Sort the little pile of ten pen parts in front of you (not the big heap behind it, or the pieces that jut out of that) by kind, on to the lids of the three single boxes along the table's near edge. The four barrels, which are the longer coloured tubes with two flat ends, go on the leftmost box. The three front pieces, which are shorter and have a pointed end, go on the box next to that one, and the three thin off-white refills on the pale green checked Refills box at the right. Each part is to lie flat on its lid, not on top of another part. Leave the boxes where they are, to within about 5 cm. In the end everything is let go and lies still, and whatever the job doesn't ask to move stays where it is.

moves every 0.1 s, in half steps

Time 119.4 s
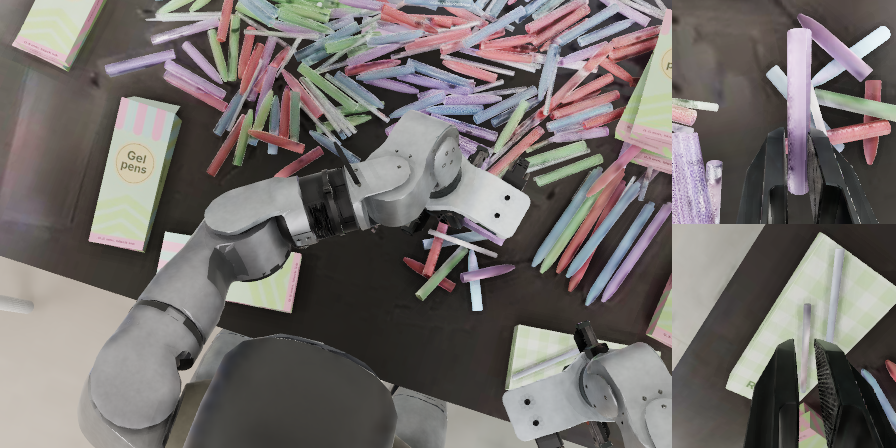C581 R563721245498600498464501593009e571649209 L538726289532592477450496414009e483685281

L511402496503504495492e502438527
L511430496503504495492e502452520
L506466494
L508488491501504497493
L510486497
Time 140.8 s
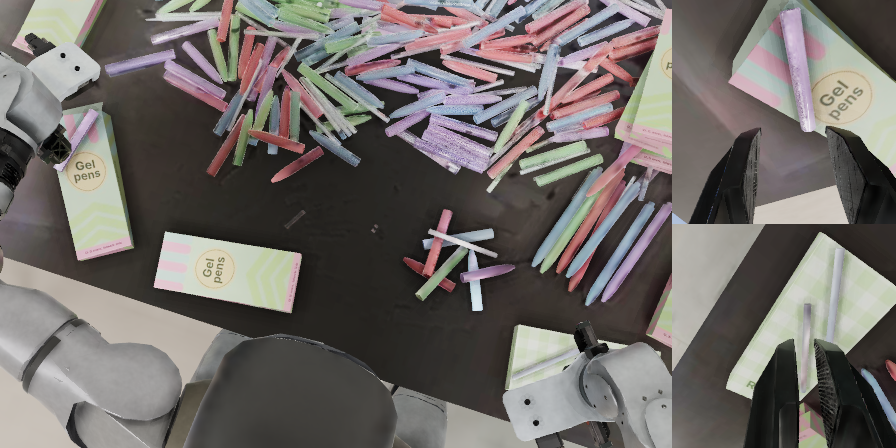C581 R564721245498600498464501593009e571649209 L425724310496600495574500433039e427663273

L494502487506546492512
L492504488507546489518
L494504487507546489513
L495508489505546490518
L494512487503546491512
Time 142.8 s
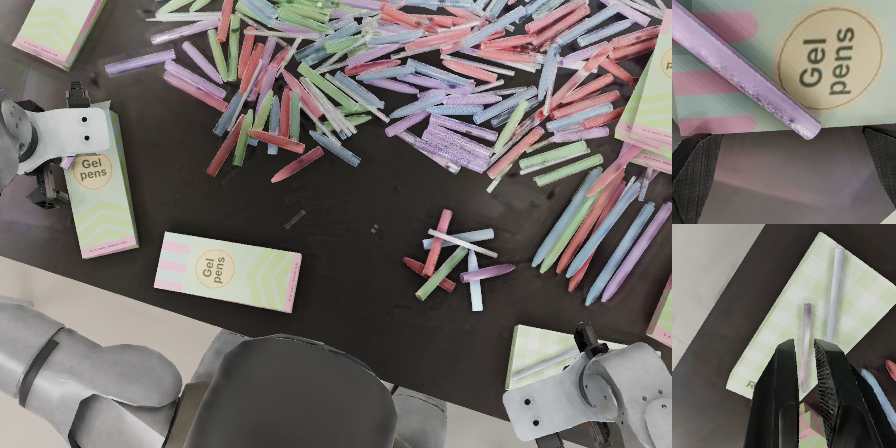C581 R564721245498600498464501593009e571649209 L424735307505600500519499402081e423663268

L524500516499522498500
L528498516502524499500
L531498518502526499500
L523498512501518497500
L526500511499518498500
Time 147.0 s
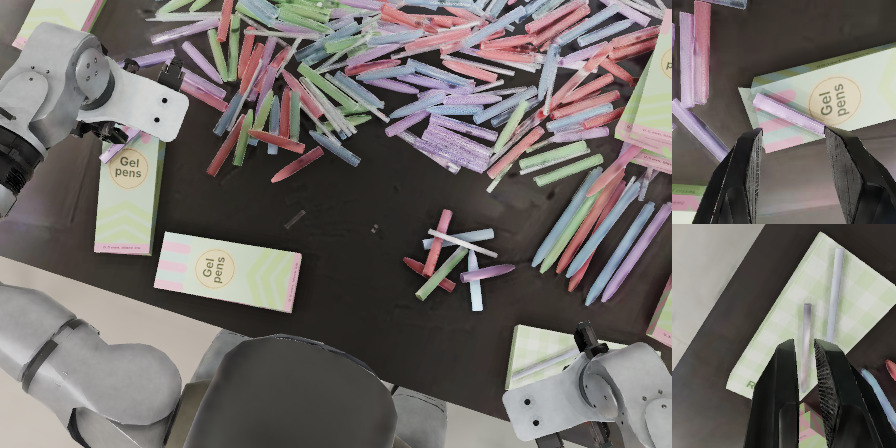C581 R564721245498600498464501593009e571649209 L451719314509600497465501406035e429662275

L625536499504554499500e546522547
L640532492508560500500e558520551
L652526483513568500500e568516552
L658518470517574501500e578508549
L658512457521580500500e587502544
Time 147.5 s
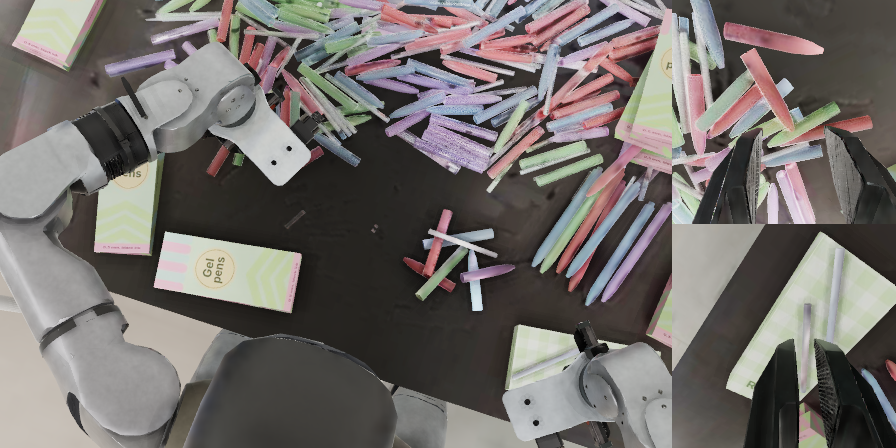C581 R564721245498600498464501593009e571649209 L485724311511599501424509435035e443665285

L654506444525582501500e595494538
L645504432528586502500e601486528
L633500421530586503500e606480518
L614500415533586505500e605476507
L596502410533584506500e601474496
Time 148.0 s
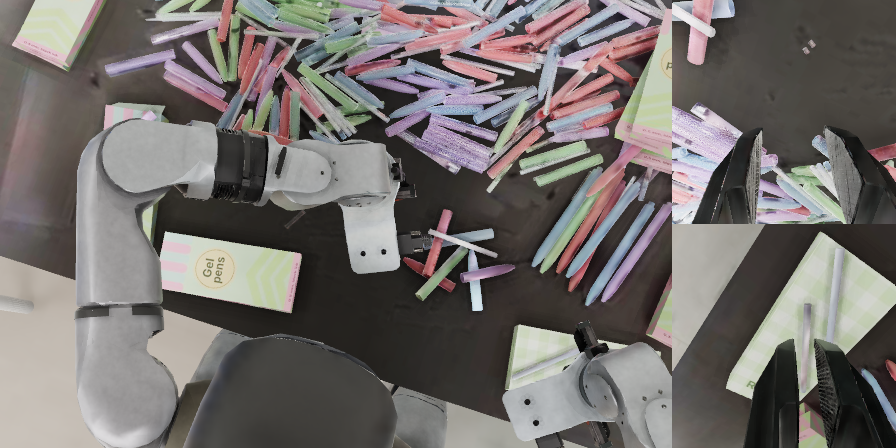C581 R564721245498600498464501593009e571649209 L516723295516598513401516497035e465662290

L577506411535582506500e596472485
L558510415533578505500e587472477
L539512423529572506500e577472472
L525514432527564506500e568476471
L514516443523554507500e558482470
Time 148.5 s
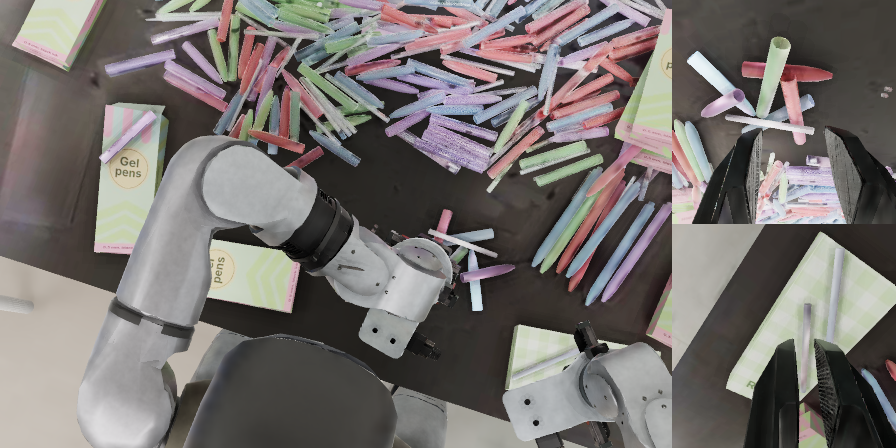C581 R564721245498600498464501593009e571649209 L528725277523595523415508552035e483656286

L505516456519544507500e546486473
L501514470514534506500e533490477
L497508484512522505500e521494485
L496506493507512502500e510498493
L497502499504506501500
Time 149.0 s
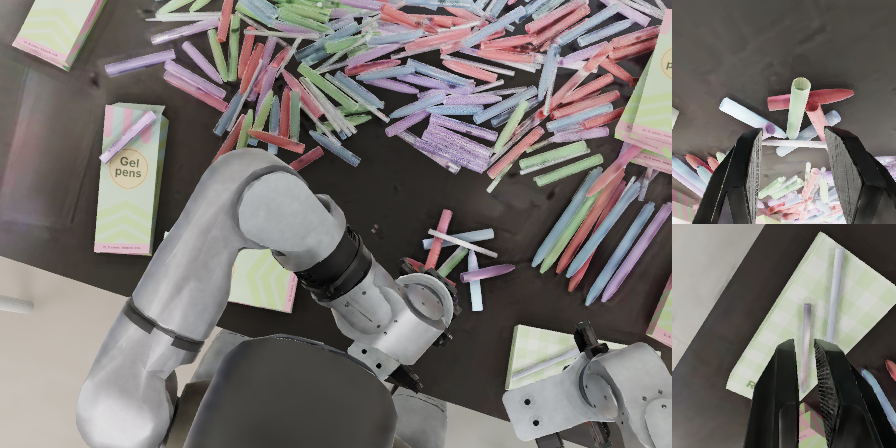C581 R564721245498600498464501593009e571649209 L529727271525593525426501567035e489654282

L499502503
hold
hold
hold
hold
hold
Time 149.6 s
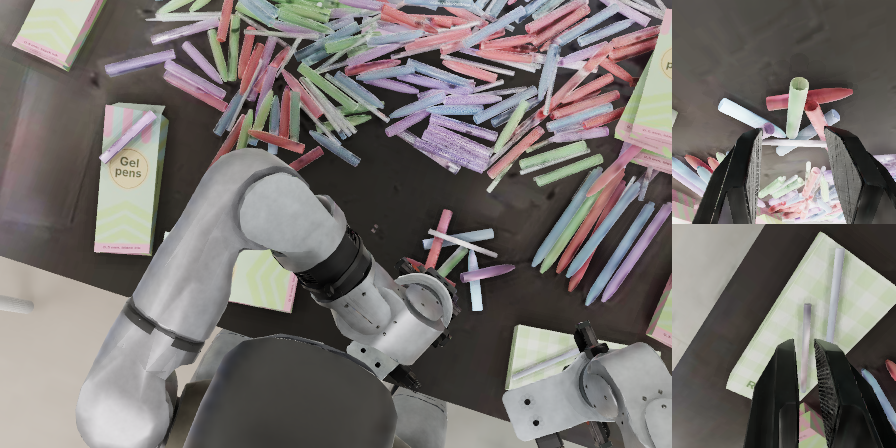C581 R564721245498600498464501593009e571649209 L529727271525593526427501568035e489654282

hold
hold
hold
L495506497489500512494
L492512496477502522494
L490514495469500528490
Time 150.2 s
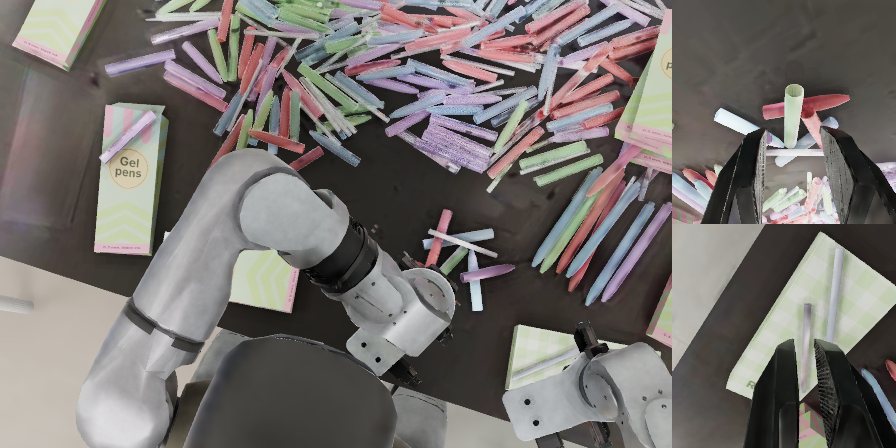C581 R564721245498600498464501593009e571649209 L528728271518596520428499570028e490654282

L489514493467500529493
L494518494477498520500
L498520492486498510500
L501522496494498502500
L498524501
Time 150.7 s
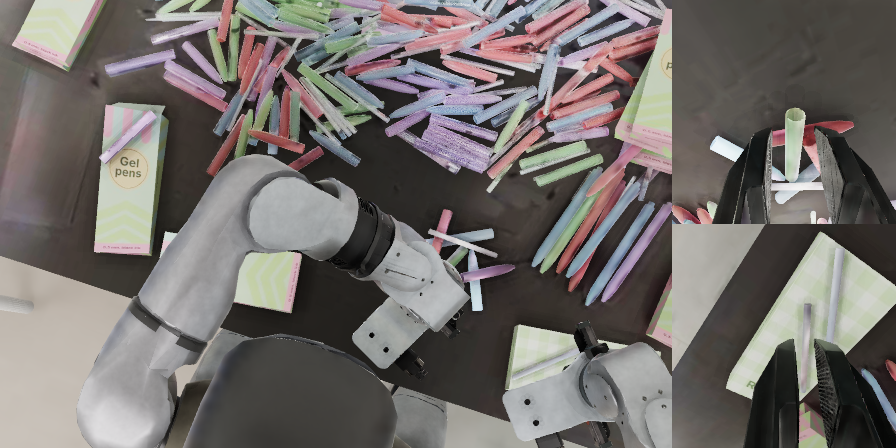C581 R564721245498600498464501593009e571649209 L527732271508599509428500570023e491657282

L501516502500498500477
L501508502500498500477
L500502500500498500489
L500502500498498501490
L500502500498498501490
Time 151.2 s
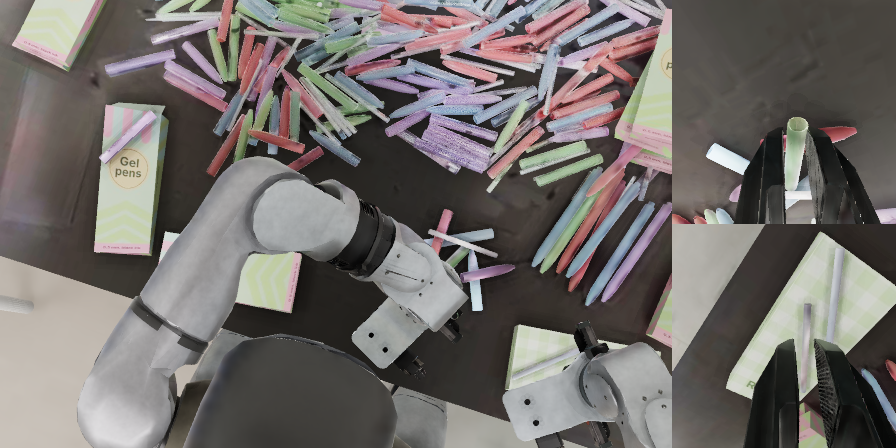C581 R564721245498600498464501593009e571649209 L527733271508599508428500570010e491658281

L500502500498498501490
L499488498
L499474498
L499444498
L501424496
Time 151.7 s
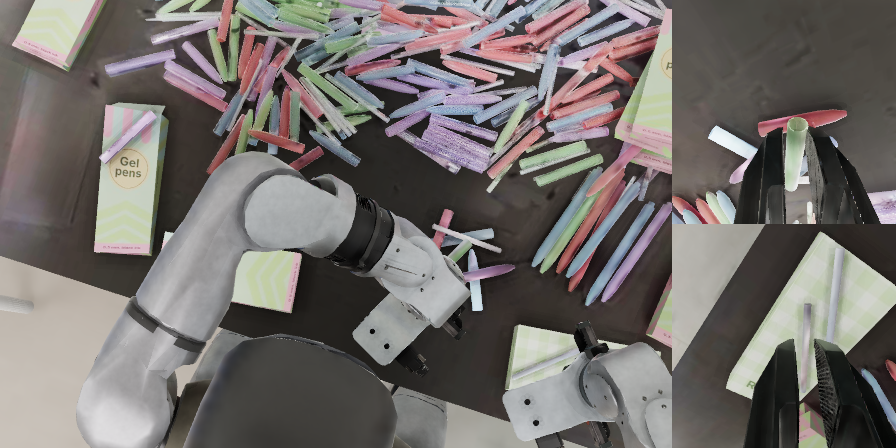C581 R564721245498600498464501593009e571649209 L527728272508599509428499569010e490655282

L500412492
L500412487
L501444489
L501474489
L500494494
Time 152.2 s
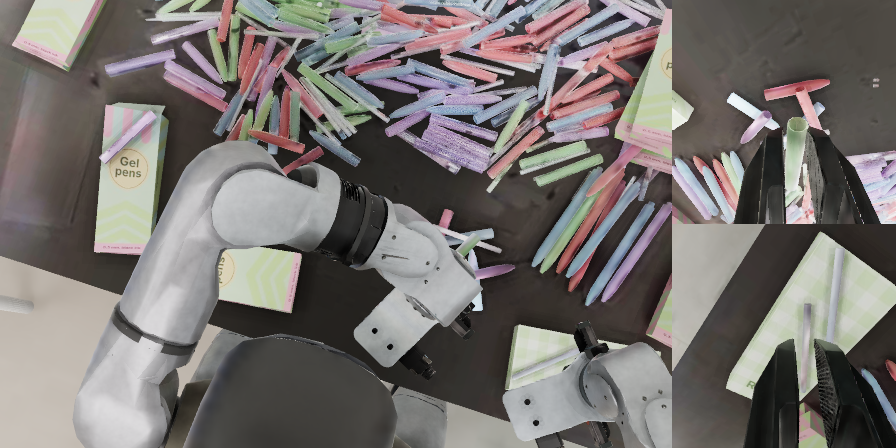C581 R564721245498600498464501593009e571649209 L527715271508599509428500570010e487647281

L501494497
L501496497
L501496497
L501496497
L501496497
L502496499
L504494499
L504494499
L504494499
L504496501
L504496501
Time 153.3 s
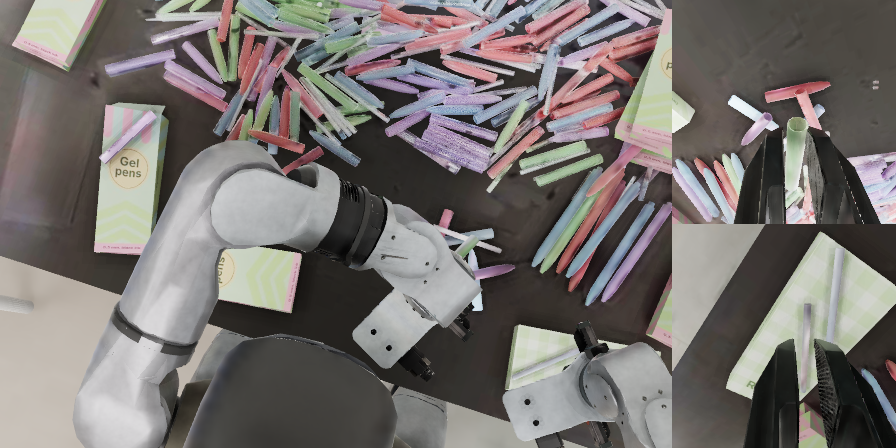C581 R564721245498600498464501593009e571649209 L527715271507599508428500570010e487647281

L504496501
L502496499
L502496499
L502496499
L504496499
L502496499
L502496499
L502496499
L501496497
L502496499
L502496499
L502496499
L504496499
L504496501499496498490e498500501
L505496509496486495490e493500504
L506494521493470492490e486500509
L507494536490452488490e477502513
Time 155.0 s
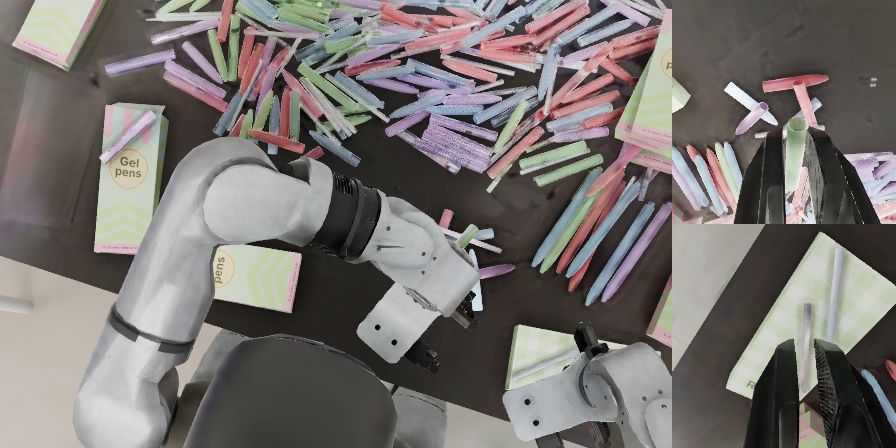C581 R564721245498600498464501593009e571649209 L528714273510599507422503562010e485646282

L503496549488436489490e472506517
L498496568486420488490e464508519
L489498585485408486490e458508521
L474500598486396488490e452510521
L455506606486388490490e447510518
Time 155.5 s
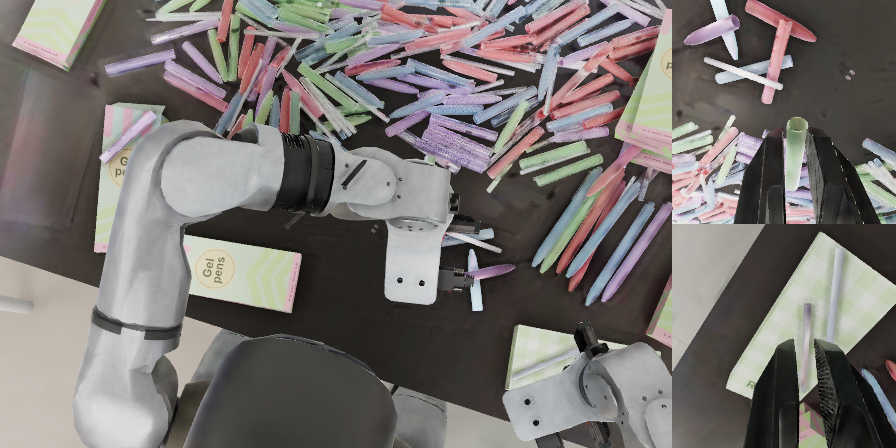C581 R564721245498600498464501593009e571649209 L525714290515599505401515502010e476648286

L432510611486380494490e445512517
L406518609485376498490e440512514
L380524600484372503490e438514511
L360528583484372509490e437514507
L342532559482372516490e438514502
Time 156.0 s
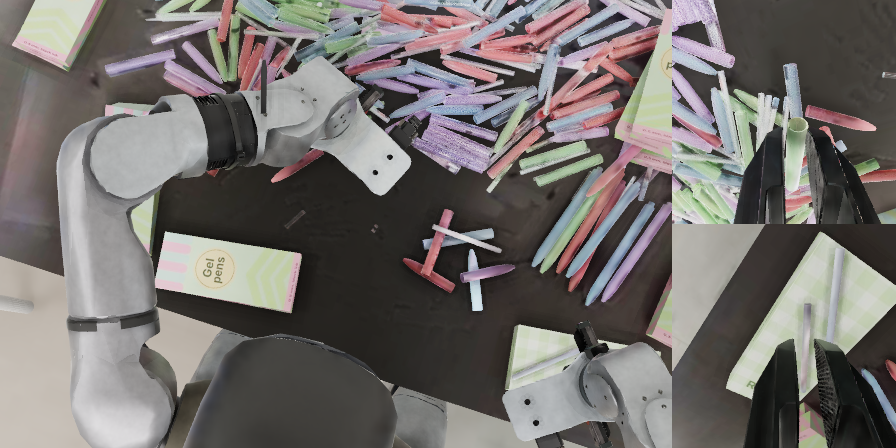C581 R564721245498600498464501593009e571649209 L501719311507600505441509420010e462651289

L332534533479376521490e441514497
L330532504476382524490e441512493
L337528479474388525490e445510490
L349522457472396525490e448510487
L365516441470406526490e452510486
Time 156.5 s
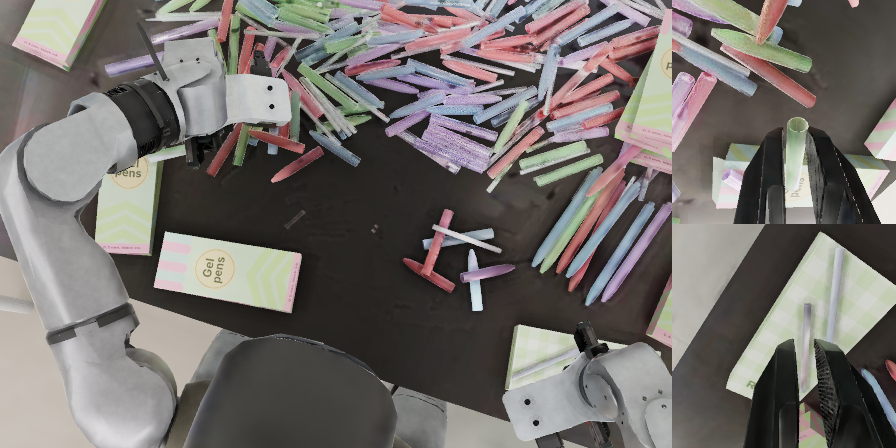C581 R564721245498600498464501593009e571649209 L466725309493599486521488403010e449654287

L385510433472418523490e458508486
L409504434473430521490e467506487
L429500438476444518490e473504487
L449500449479458515490e481506491
L467500466486472510490e487504493
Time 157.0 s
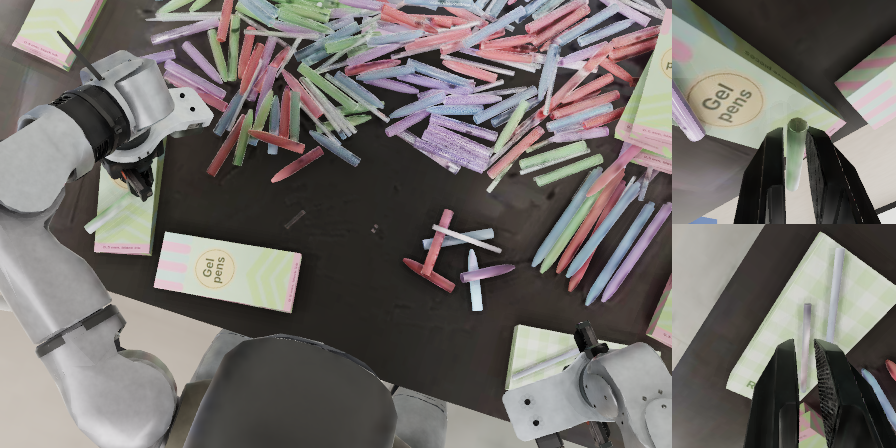C581 R564721245498600498464501593009e571649209 L449725297490594466562479425010e442655284

L484500482494486506490e495502497
L494500494497494503490
L494500495
L497500497
L497500497
L497500497
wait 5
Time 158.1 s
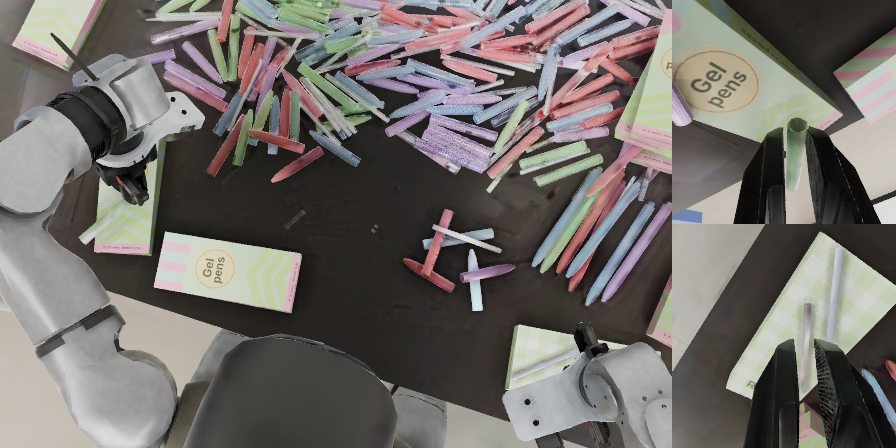C581 R564721245498600498464501593009e571649209 L448725296490593464566479428010e442655284

hold
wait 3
L506510500
L513520500
L512526498
L510524499
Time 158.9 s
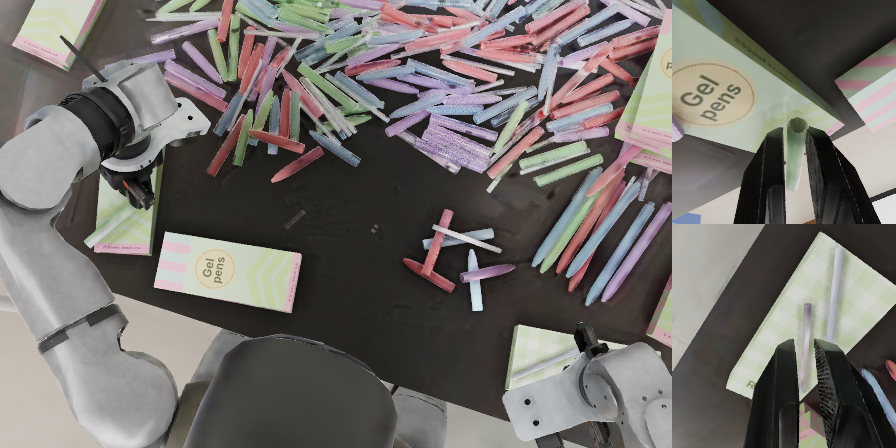C581 R564721245498600498464501593009e571649209 L448729295489592463566479428010e443657285

L508522500
L508522500
L507512502501500497514
L505504503501500497506
L503500501
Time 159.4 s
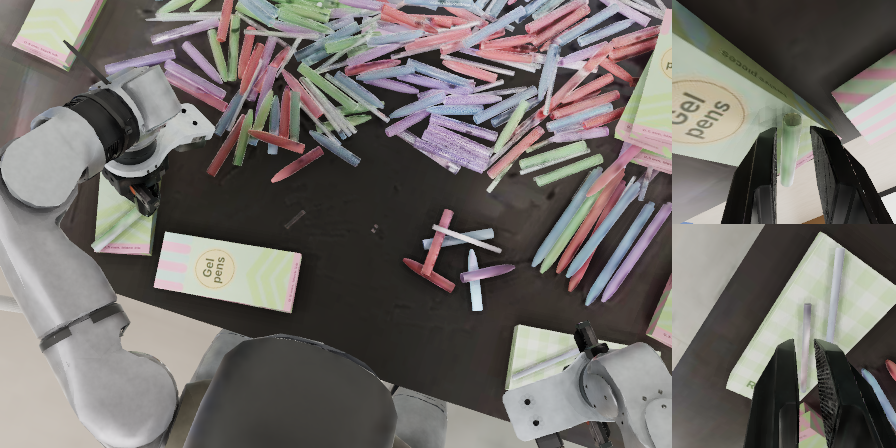C581 R564721245498600498464501593009e571649209 L450731294490592462567478429017e443659286

L499500504
L497486505
L496474508
L490452509
L488438508
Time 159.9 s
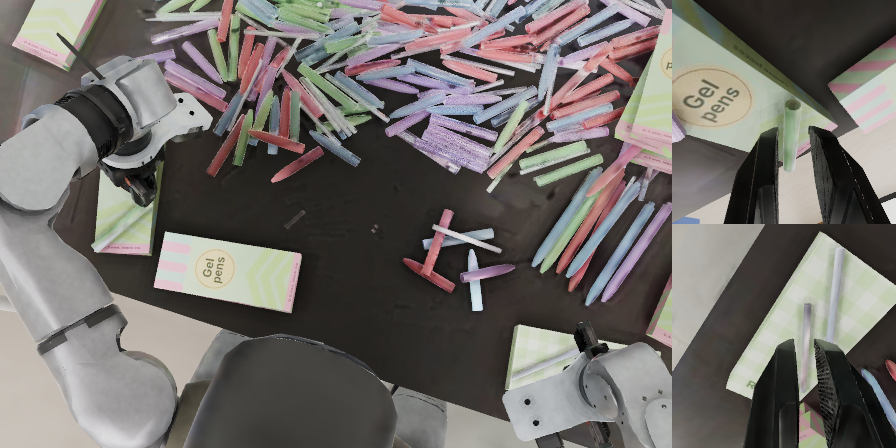C581 R564721245498600498464501593009e571649209 L450725296492593464566478428016e442655285

L484430509
L481430506
L484458501
L487484498
L494500495
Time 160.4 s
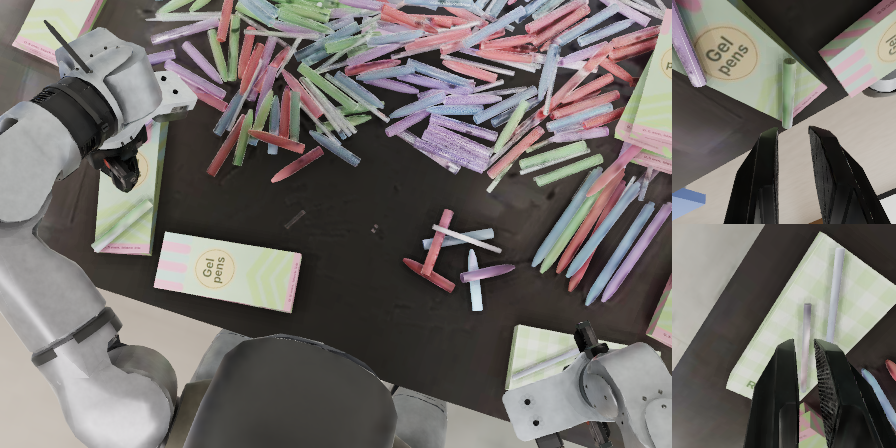C581 R564721245498600498464501593009e571649209 L448715298491593464566478428016e442649283

hold
hold
hold
hold
R500500506501502502500e501502504
R497502524506506505500e506504513
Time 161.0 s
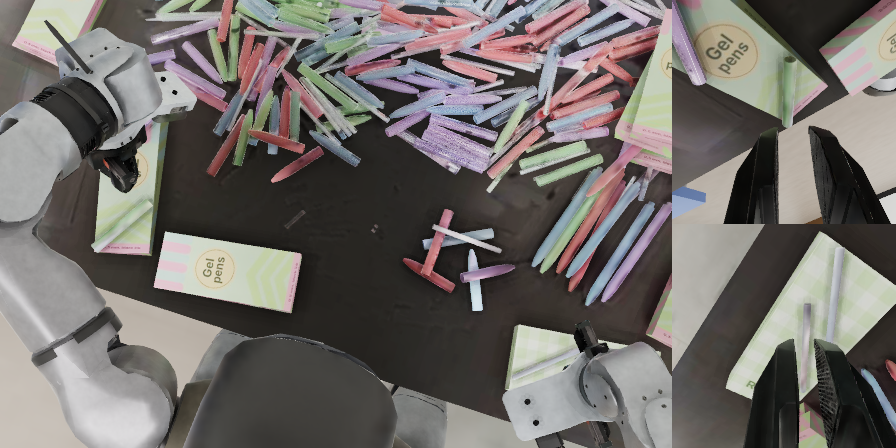C581 R564721246498600499464501593009e571649210 L447715297491593463566478428016e442649283

R490502549509514510500e511510530
R481504575512524513500e514514546
R476502598515534516500e515518562
R471502609516542518500e512520572
R466502613514546519500e506520580
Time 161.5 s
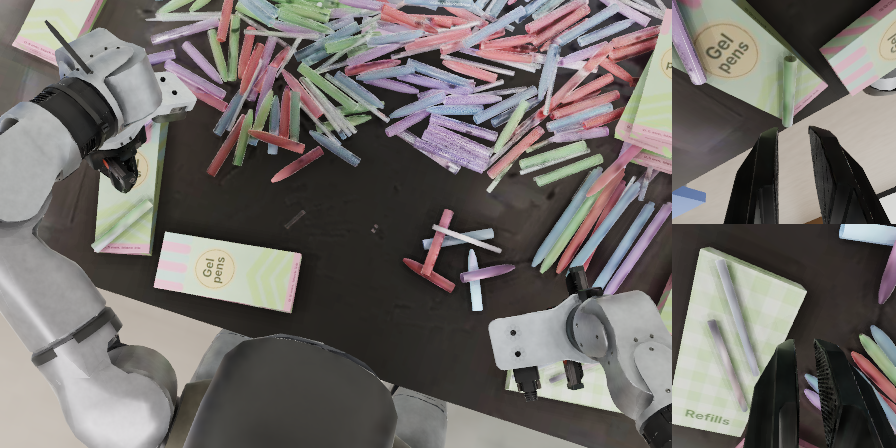C581 R558723263488599508483490598009e574653222 L447715297490593463566478428016e442649283

R459502611510548518500e499522586
R453502605505550515500e490522589
R449502593498550515500e481520588
R446502577495546512500e473516584
R445502559490540509500e469512576
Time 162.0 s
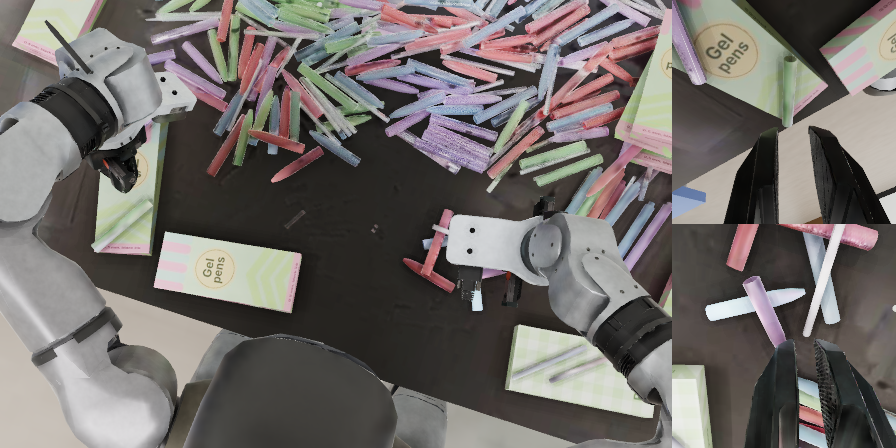C581 R546726281481598511515492598009e571658241 L447715297490593463566478428016e442649283

R446502542487534506500e466510567
R451500530487528504500e467508554
R460496521490522501500e473504540
R476492516496514501500e480500525
R488490514500508500500e491496511
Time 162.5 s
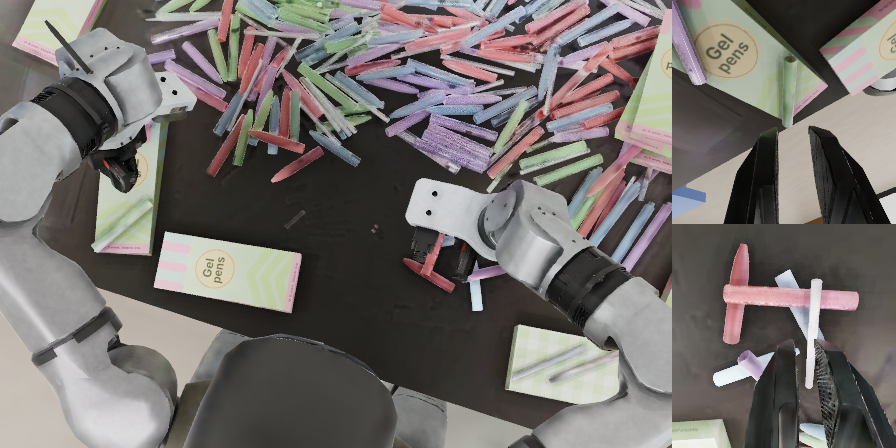C581 R537729284481598504532503595009e565660251 L447715297491593463566478428016e442649283

R496488514
R496488514
R496486514
R496488514506500500500
R496488514506498500500
R493488513
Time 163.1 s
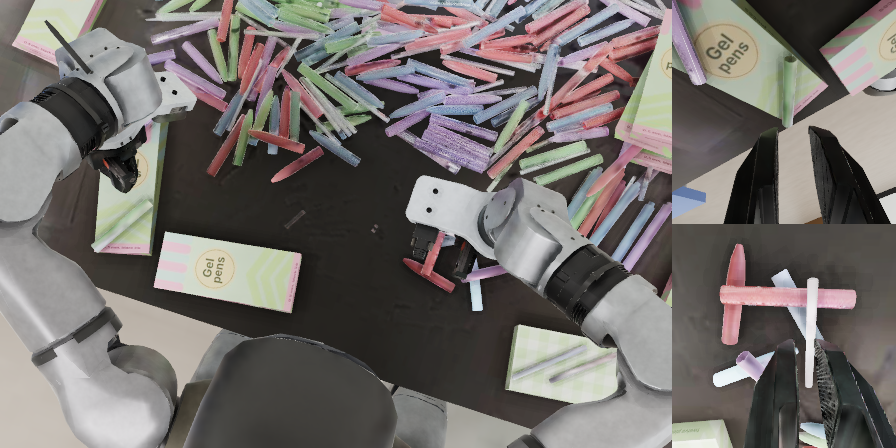C581 R537729285482598503533503594009e565660251 L447715297491593463566478428016e442649283

R493488513
R495488512
R495486512
R495486512
R495488512
R495488512
R496488514
R495488512
R495488512
R495488512
R495488512
R495488512
R495488512
R495488512
R497490509
R498494507
R499496504
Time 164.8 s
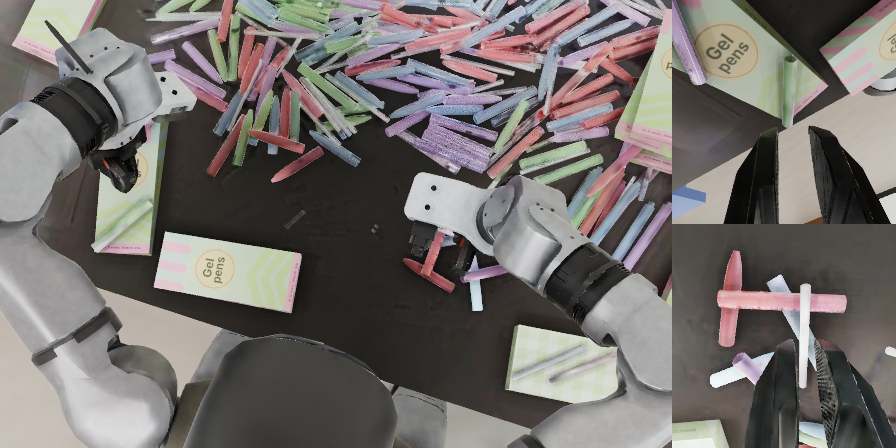C581 R537728286481598505532501595009e565660251 L447715297491593463566478428016e442649283

R499498503
R499496503
R497508505501496502507
R495518506501492502507
R495526504500492500505
R502528499
R504528499
